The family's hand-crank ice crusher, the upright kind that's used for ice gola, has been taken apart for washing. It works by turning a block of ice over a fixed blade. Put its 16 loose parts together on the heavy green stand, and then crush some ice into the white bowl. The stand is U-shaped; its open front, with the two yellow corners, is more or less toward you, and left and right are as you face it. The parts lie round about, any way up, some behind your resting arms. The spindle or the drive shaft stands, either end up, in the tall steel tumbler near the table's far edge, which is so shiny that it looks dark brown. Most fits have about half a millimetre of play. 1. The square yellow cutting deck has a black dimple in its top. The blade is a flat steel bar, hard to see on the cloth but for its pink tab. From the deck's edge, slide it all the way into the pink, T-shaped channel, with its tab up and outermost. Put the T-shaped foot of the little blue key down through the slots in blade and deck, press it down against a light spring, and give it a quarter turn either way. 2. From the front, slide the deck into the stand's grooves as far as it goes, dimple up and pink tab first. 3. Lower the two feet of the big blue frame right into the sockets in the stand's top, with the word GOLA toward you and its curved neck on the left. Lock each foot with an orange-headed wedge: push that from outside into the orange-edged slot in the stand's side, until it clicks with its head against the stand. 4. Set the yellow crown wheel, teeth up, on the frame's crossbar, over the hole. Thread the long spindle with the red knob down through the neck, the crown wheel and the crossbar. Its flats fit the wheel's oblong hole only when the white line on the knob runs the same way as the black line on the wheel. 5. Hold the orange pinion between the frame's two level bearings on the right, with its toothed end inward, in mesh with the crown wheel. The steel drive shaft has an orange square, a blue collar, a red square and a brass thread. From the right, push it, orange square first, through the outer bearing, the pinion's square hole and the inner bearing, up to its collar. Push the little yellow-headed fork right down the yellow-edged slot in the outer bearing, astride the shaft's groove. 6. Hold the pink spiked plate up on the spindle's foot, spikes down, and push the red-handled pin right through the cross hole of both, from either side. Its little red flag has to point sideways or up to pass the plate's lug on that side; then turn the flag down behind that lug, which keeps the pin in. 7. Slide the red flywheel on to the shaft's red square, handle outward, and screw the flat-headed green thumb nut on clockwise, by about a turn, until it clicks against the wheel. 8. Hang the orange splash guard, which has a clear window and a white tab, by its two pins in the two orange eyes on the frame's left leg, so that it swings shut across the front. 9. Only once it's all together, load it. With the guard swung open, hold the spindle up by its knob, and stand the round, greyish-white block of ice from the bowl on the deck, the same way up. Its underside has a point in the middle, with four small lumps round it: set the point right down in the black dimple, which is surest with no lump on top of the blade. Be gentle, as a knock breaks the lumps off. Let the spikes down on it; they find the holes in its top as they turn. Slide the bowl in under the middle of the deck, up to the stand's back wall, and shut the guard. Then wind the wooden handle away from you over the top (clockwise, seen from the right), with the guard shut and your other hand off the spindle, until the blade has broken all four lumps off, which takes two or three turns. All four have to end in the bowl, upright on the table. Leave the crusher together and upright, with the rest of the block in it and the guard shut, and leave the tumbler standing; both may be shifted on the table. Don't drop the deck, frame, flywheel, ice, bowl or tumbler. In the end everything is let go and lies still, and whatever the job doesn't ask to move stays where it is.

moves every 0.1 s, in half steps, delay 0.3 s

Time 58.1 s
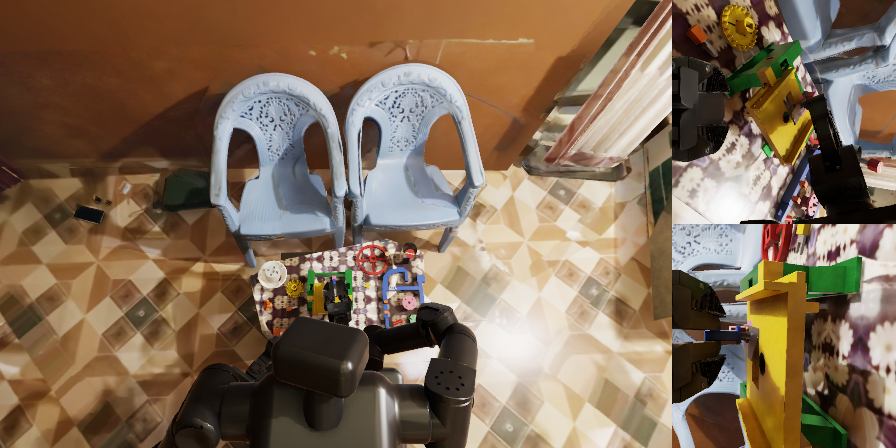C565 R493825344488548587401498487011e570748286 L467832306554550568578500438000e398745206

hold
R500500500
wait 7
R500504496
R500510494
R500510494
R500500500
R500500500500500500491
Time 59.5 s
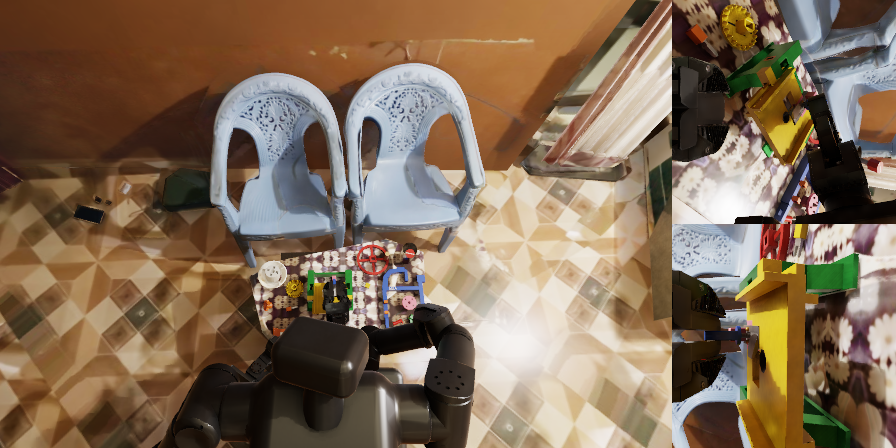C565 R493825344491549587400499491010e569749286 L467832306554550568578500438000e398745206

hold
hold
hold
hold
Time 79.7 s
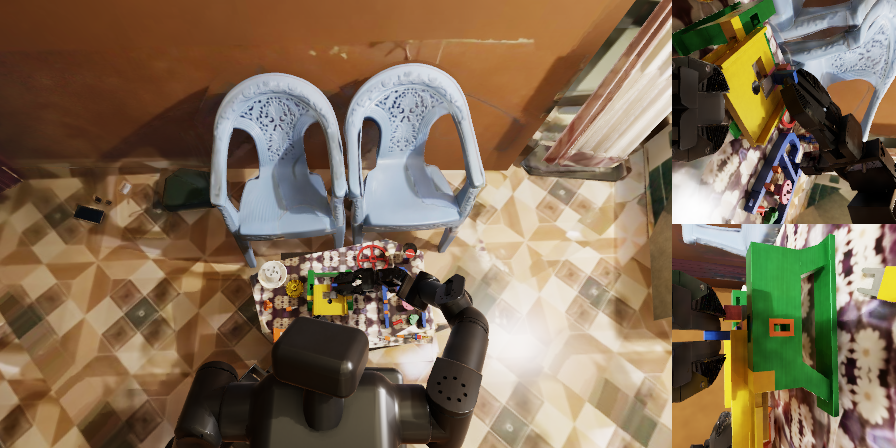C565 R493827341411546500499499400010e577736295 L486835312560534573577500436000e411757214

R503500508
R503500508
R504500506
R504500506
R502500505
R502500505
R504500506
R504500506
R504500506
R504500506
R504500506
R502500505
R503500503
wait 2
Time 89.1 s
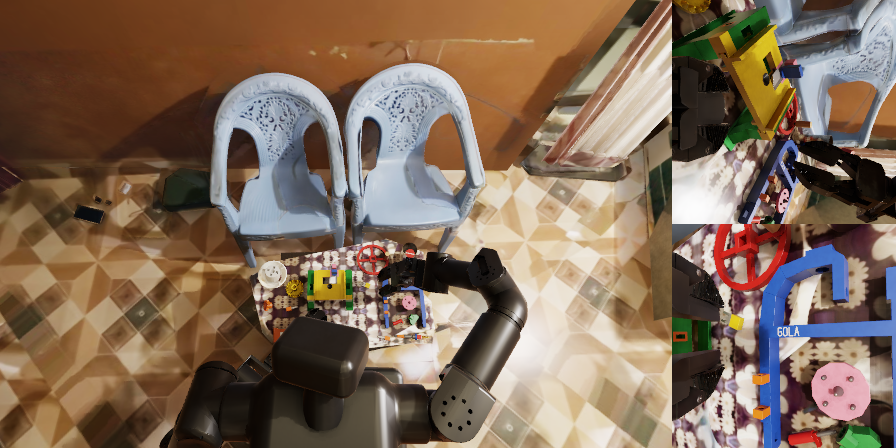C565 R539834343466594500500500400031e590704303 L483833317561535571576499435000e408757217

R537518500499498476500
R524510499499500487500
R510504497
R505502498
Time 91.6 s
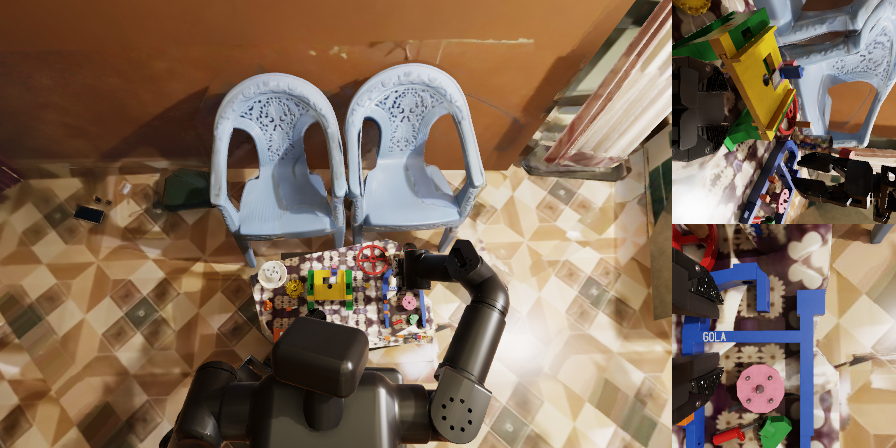C565 R555840344500600500501500400035e581704309 L483833317561535571576499435000e408757217

R500516500
R500530500
R498542499501498498500
R498546504
R497536501
R499524502
R498512506
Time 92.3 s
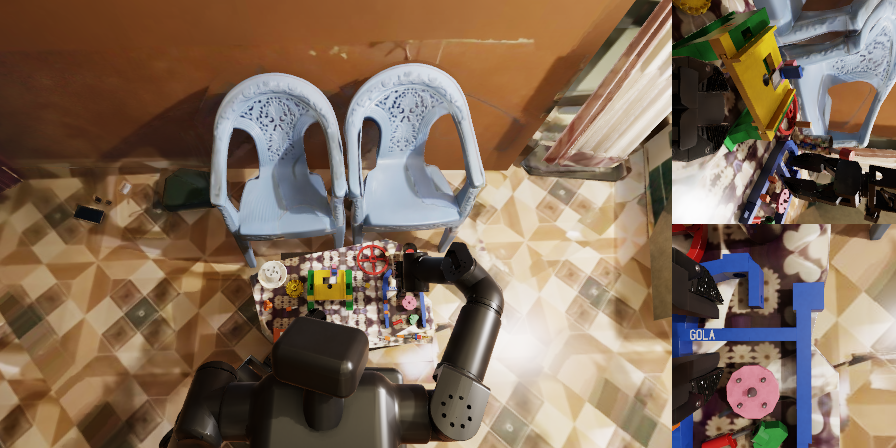C565 R555846343501600500501500400035e579708308 L483833317561535571576499435000e408757217

R496508505
R496504505500500500466
R495502502500500500466
R497498503500498500473
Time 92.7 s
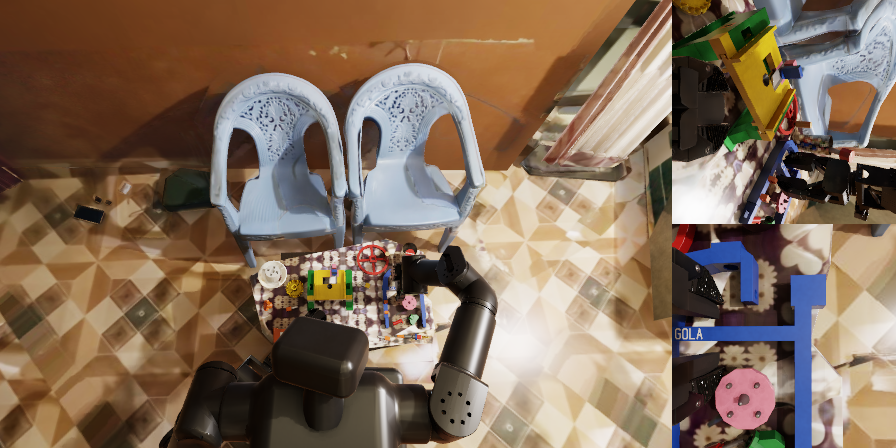C565 R556851343501600500501500400035e577712308 L483833317561535571576499435000e408757217

R497498501500498500487
R497498501500500500487
R497498503500500500487
R497498503
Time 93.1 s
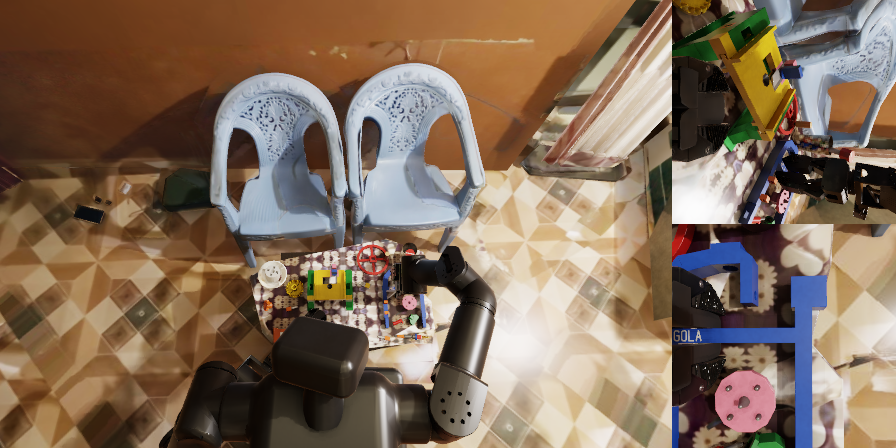C565 R556851343501600500501500400014e577712308 L483833317561535571576499435000e408757217

R497500503
R497500503
R497498503
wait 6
R497486501
R499474502
R501464503
R504462502
R501470503
R503478503
R504488502
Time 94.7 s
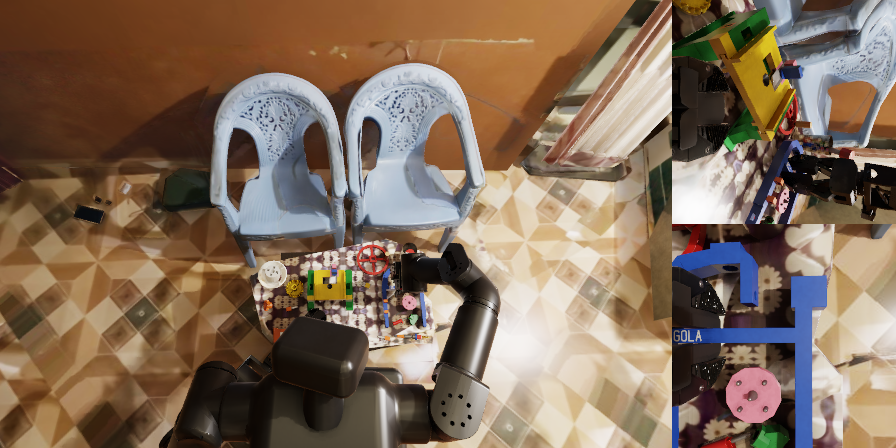C565 R555846343501600499501499400014e578709309 L483833317561535571576499435000e408757217

R504496500
hold
hold
hold
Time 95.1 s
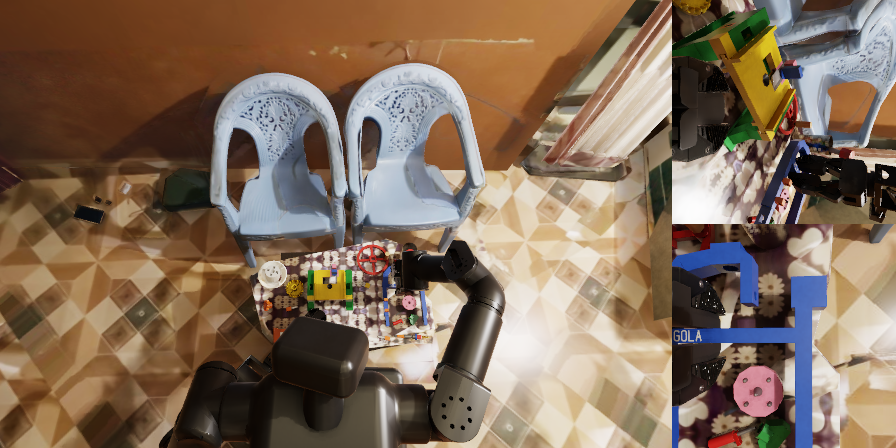C565 R555843344501600500502500400014e579705309 L483833317561535571576499435000e408757217

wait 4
R482482486495490507490 L496490500510510508514
R463464470491482511490 L492480499518520514510
R438442455489470517490 L487466501528532522524
R426430444487464521490 L485458500534538527518
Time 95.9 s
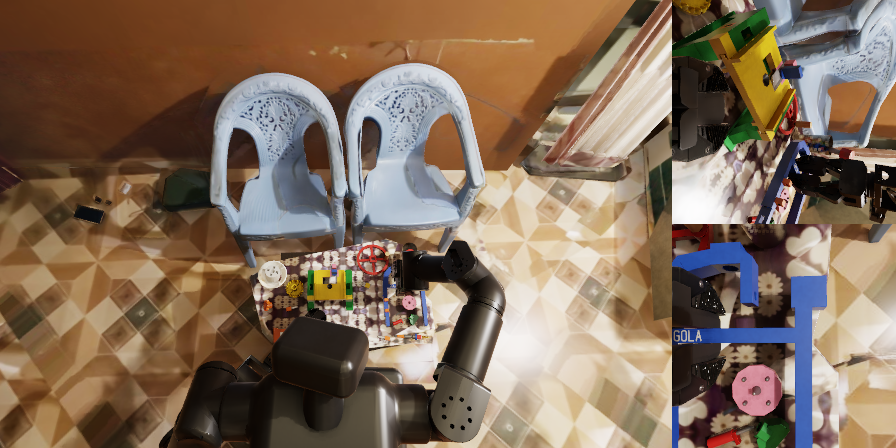C565 R555842343501600499503499400014e580704309 L483833317561535571575501434001e407756218

R419426439485462522490 L481454503538540529527
R419428439485462522490 L482458501538540529520
R414432441485462522490 L481456503538540529513
R412438440485462522490 L483456504537540530506
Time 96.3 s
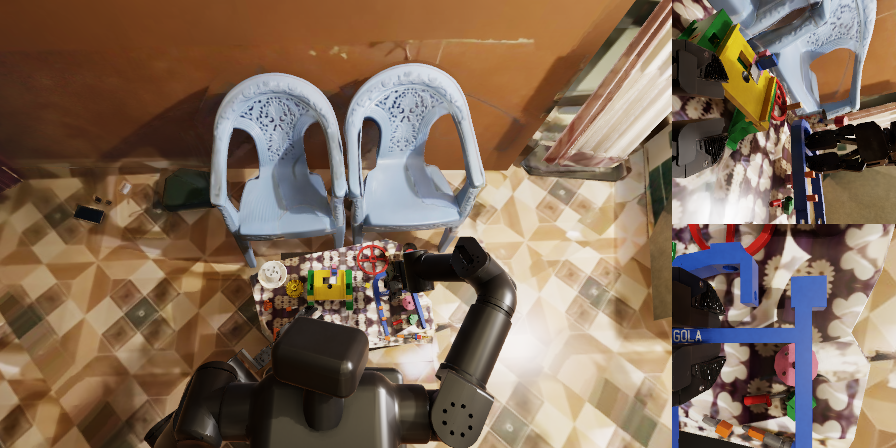C565 R543831333490599489524492403014e583696308 L480826316571532563557526422023e398753222

R405446441485462522490 L485454505537540530500
R401450442484462524490 L488454504538542529500
R398456443484460524490 L493454501538542529500
R396460442485462522490 L496454505538540529500
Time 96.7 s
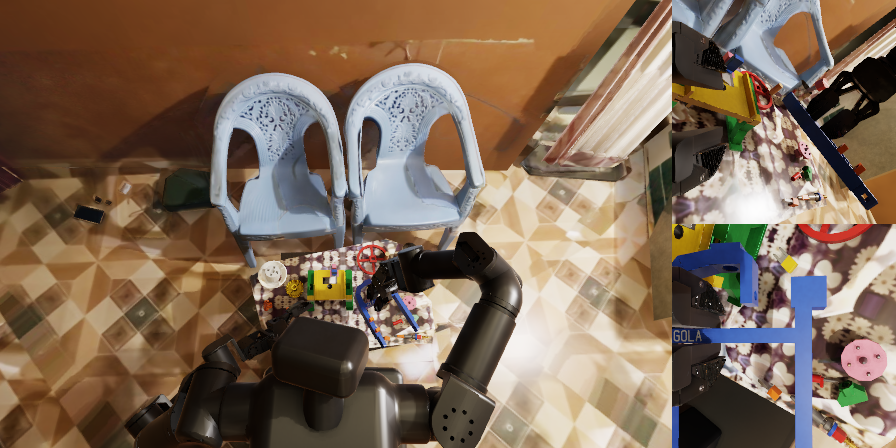C565 R524817319479594472553486416014e581689309 L477817316581534547521559422039e386747230

R408466449488466519490 L503458503533534524500
R421470457489470517490 L505462504528530522500
R444480468490480513490e477524508 L506472502520522515500
R457486478494486510490e485522505 L502478505515514511500
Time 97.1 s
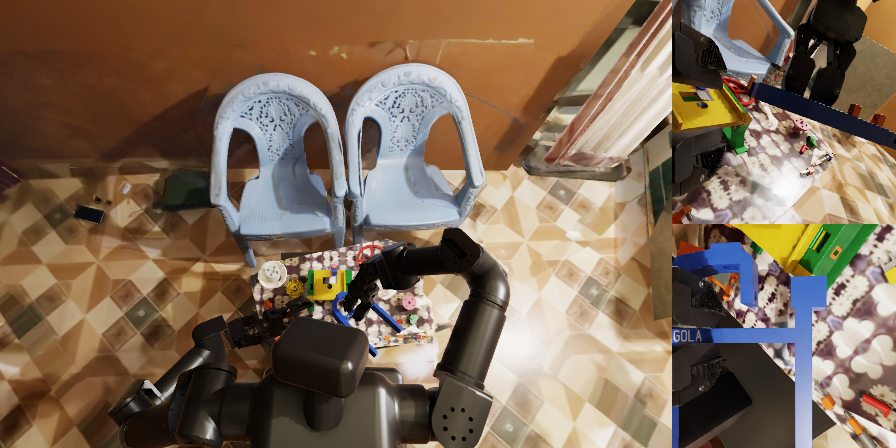C565 R506809309476587457572487432014e576690312 L476810315585539534491576436040e379742236

R479494489498494506490 L501492503508506506500
R489498495 L500496504
hold
hold
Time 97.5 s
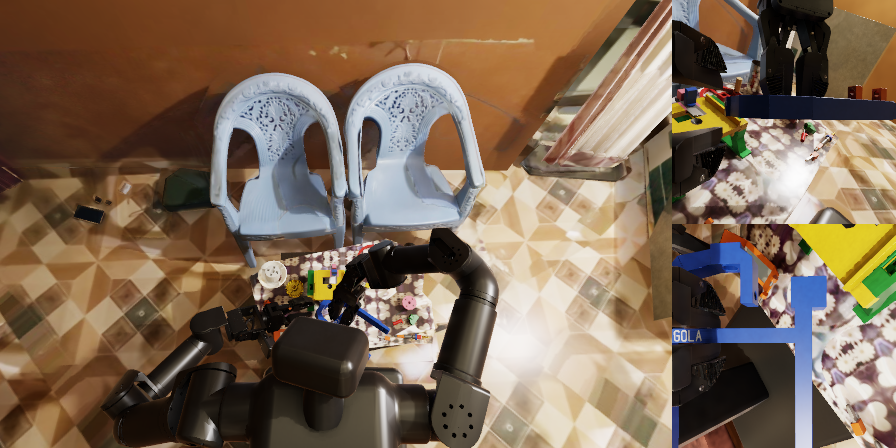C565 R496806303475583450581490443014e571694314 L477805315586544528475582449040e377739240

hold
hold
hold
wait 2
L514506503
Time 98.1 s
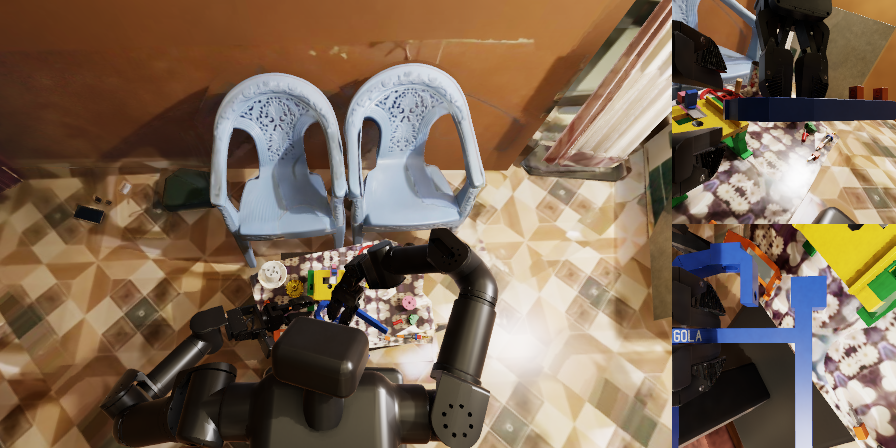C565 R496806303474582449582490443014e570694314 L477805316585544528474583450040e377739240

L527512509498502499500
L541518510
L546518515
L539514510
L527508509
L516506504
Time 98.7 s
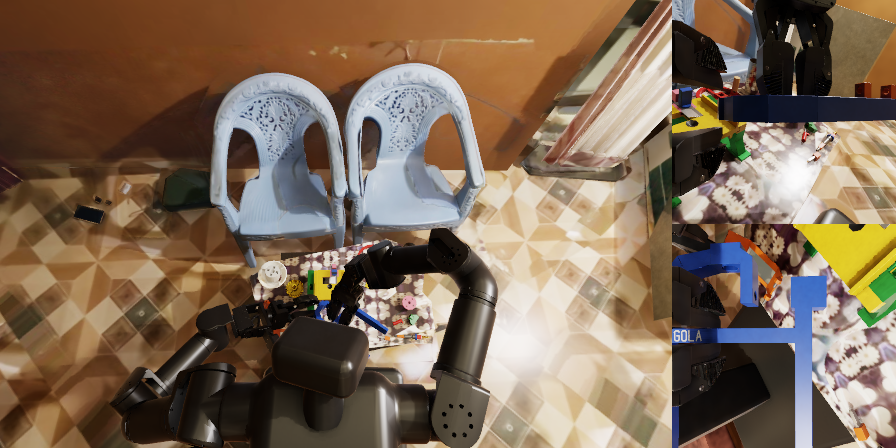C565 R496806303474582449582490443014e570694314 L481808317586544527473582450040e380743242

L512504503
L508502501501500498461
L504500500501500498461
L505500498500500500470
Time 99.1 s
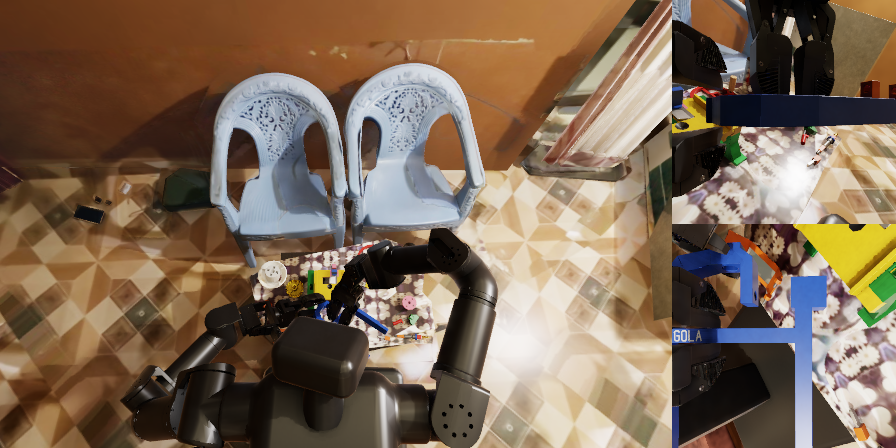C565 R496806303474582449582490443014e570694314 L486810319586544527474582450040e384747243

L505496498500500500477
L505496498499502497477
L505496498499502497477
L505496498
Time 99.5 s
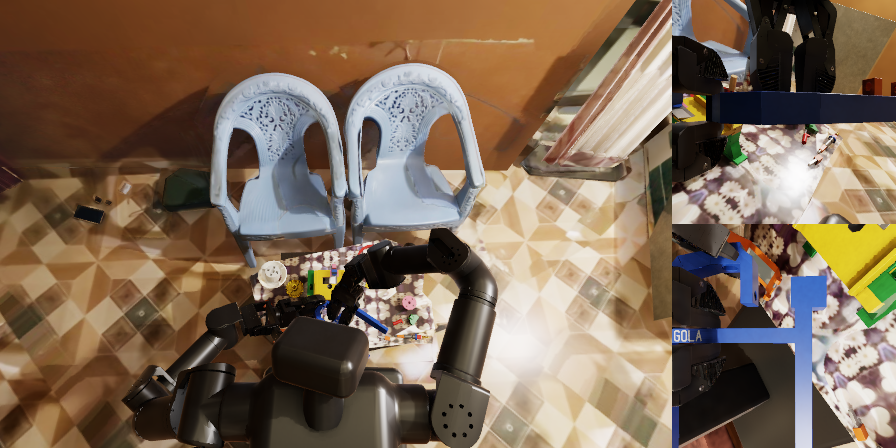C565 R496806303475582449582490443014e570694314 L486810319585544527474582450024e384747243

L507496499
L507496499
L505496498
L505496498
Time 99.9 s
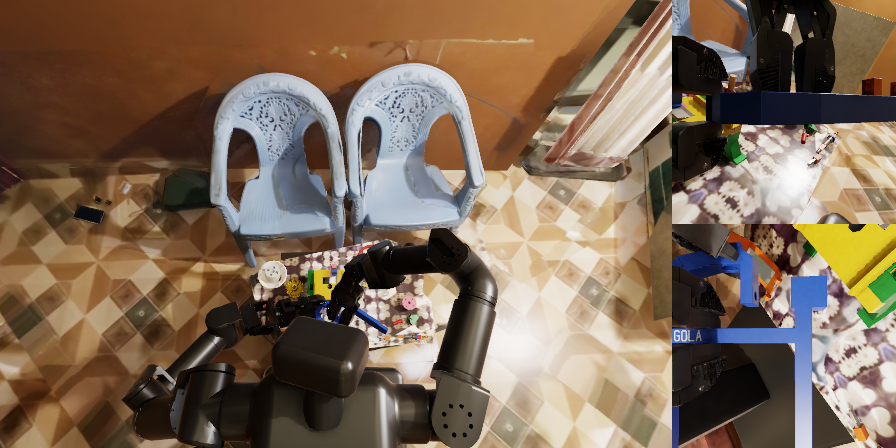C565 R496806303474582449582490443014e570694314 L486810319586544527473582450024e384747243

L507496499
L507496499
L505496498
L505496498
L507496499
L507496499
L505496498
L505496498
L507496499
L506496500
L504496500
L505496498
L505496498
L504496500
L504496500
L504496500
L505496498
L504496500
L504496500
L504496500
R500500500500500500515 L504496500
R500500500500500500515 L504496500
R500500500500498500513 L504496500
R503502503501500498506 L504498500
R503502503
R503502503
R503502503
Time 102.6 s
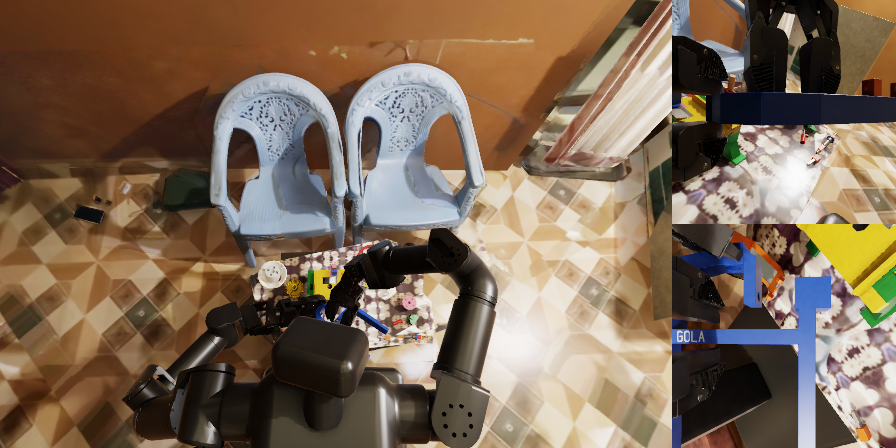C565 R495805302474582449582490444028e570694314 L486810319586544526474582450024e384747243

R503502503
R509484515
R513464525
R517444533
R519434532
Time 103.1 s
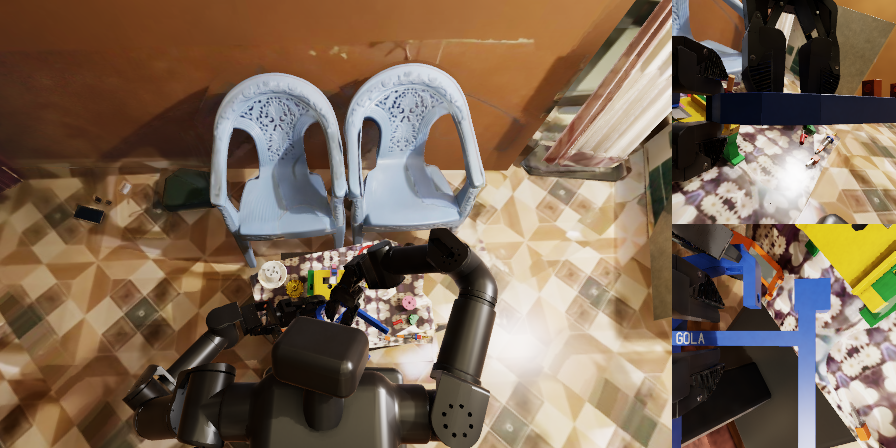C565 R496805303475582449582490443028e571693314 L486810319586544526474582449024e384747243

R526416521
R530404512
R528404505
R526412504
